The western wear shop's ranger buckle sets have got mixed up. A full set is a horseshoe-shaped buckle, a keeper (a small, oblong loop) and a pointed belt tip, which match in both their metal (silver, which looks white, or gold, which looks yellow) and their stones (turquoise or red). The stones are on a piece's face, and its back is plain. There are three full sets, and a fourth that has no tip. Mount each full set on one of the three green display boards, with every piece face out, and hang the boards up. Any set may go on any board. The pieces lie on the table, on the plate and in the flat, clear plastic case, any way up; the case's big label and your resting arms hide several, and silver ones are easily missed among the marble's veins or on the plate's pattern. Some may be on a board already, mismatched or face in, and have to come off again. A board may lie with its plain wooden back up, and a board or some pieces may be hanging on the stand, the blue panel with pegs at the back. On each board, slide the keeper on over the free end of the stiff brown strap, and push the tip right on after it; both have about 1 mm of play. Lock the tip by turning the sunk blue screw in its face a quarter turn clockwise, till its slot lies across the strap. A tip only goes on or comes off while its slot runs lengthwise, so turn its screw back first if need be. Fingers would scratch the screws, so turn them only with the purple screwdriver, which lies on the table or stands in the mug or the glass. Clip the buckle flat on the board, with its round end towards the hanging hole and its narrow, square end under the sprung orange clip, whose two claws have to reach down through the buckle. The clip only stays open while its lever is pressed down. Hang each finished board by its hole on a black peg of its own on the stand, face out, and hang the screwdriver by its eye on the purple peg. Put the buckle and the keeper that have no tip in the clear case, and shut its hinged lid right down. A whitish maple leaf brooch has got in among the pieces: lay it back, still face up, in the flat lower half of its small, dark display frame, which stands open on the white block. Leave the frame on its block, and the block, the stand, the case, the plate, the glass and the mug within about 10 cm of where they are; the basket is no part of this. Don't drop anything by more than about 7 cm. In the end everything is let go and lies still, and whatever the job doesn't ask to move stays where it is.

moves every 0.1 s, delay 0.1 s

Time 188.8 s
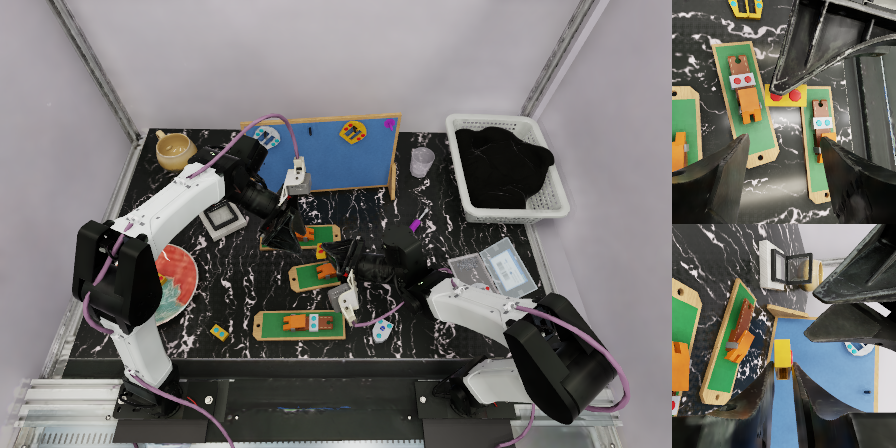C557 R497683351408530524478407529012 L489678354583552479495470405056

R501503500
R501502500
R501502500
R501502500
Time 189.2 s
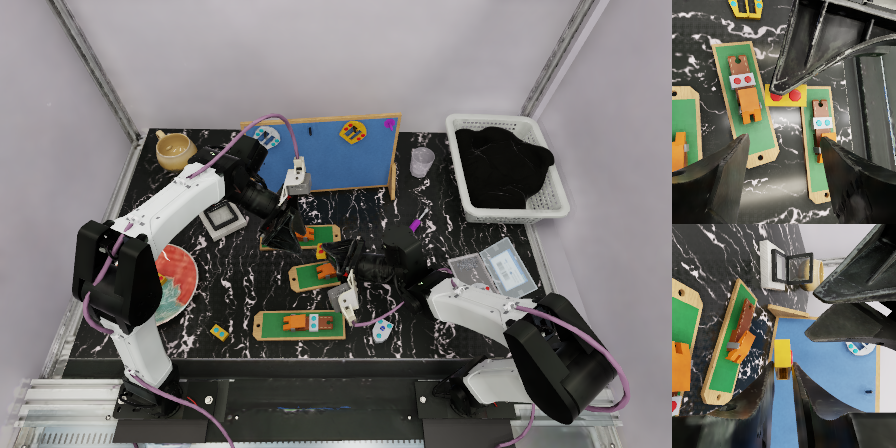C557 R497684351408530524478407530012 L489678354583552479495470405056

hold
hold
hold
hold
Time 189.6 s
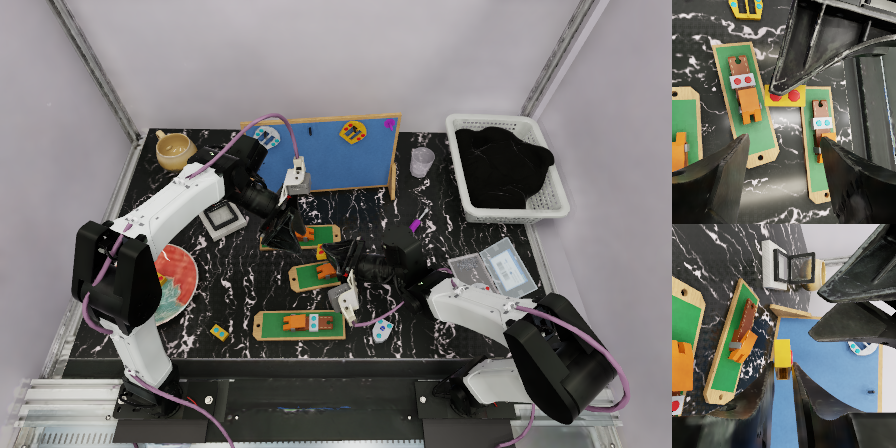C557 R497684351408530524478408531012 L489678354583552479494470405056

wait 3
L504502501501500499500
L507503503502500497500
L511505502502500496500
L515505502502500495500
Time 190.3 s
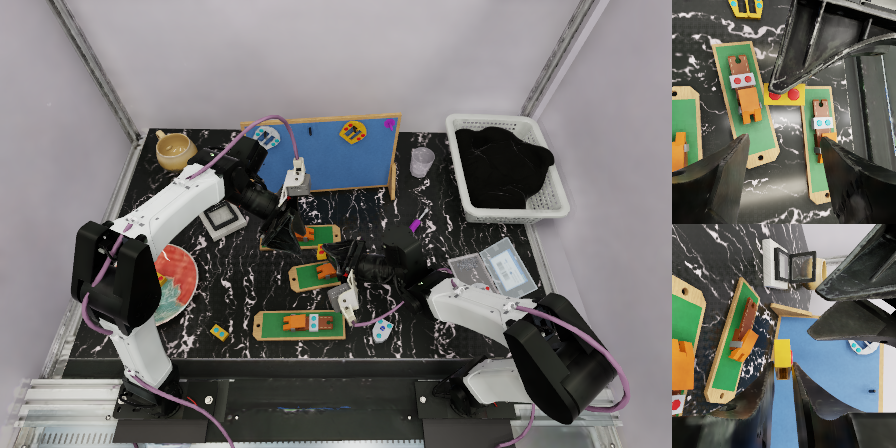C557 R497684351408531525477408531012 L489679354583552479494470405056

L518504500501500496500
L518503500501500496500
L517501500500500496500
L516502500500499497500
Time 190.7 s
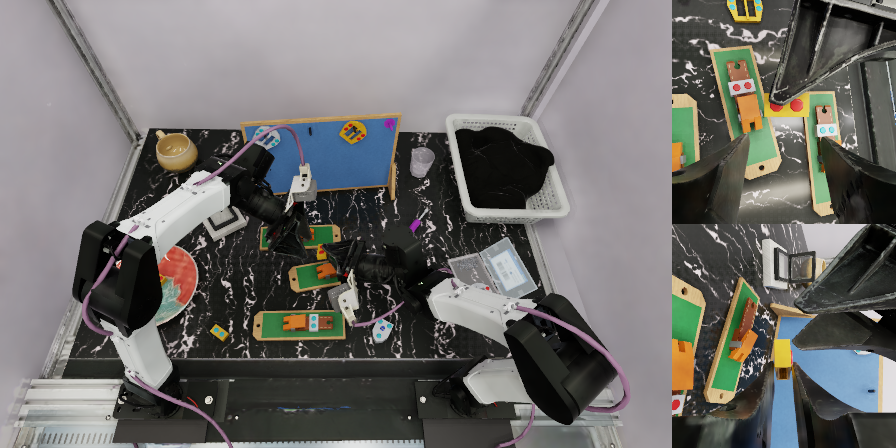C557 R497684351408531525478408531012 L493682353583551479494471405056

L516502500
L516502499
L513501499499500498500
L510500499
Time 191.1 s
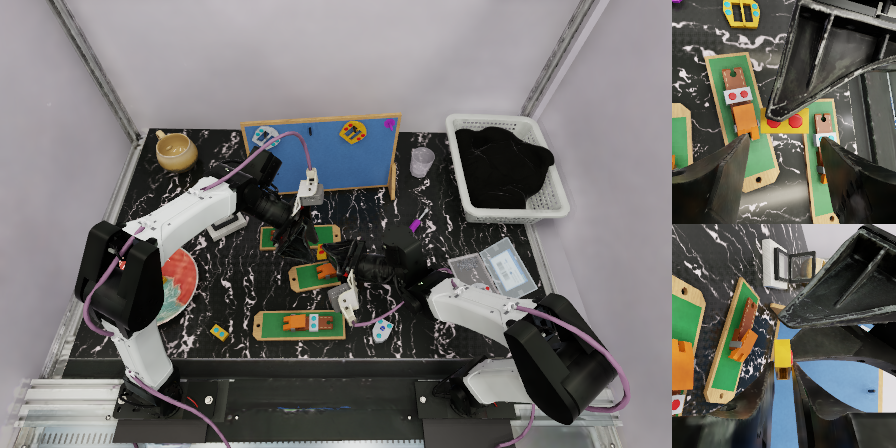C557 R497684351408531525478408531012 L496684352584550478493470405056

L507500501
L506500501
L505499501
L504499502
